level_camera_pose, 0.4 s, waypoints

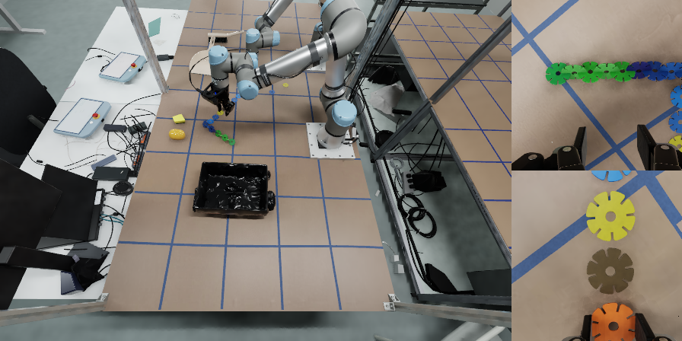R 16 994 1212, 0 100 0, -81 0 59, 38. L -126 843 799, 0 100 0, -81 0 58, 44. Camera 1018, 4 88 48, 100 -5 0
R504749553500600500419500559038 L468711450500600500419500558044

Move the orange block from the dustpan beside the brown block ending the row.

R504751553500600500419500559034
